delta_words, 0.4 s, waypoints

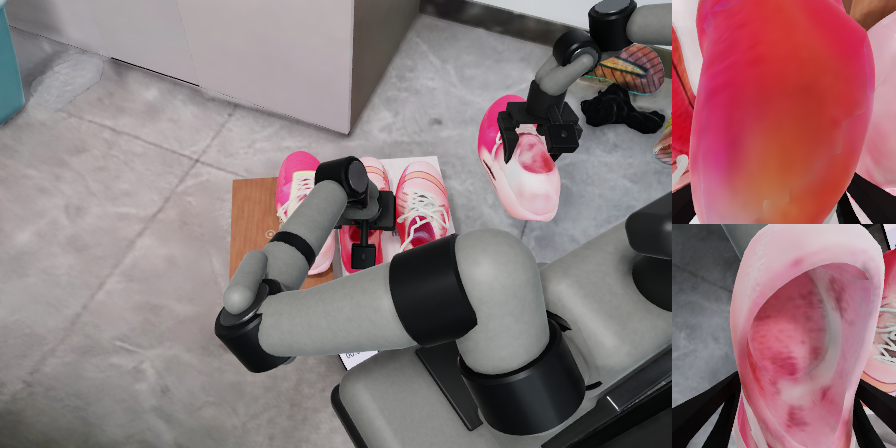R 340 737 631, 0 96 -28, -100 -1 -4, 77. L 50 874 592, -2 93 36, -100 -3 3, 70. Camera 1077, 0 83 55, 100 0 0

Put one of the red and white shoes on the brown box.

R right 0 tipaway 0 close 22 L up 6 tipaway 0 close 26
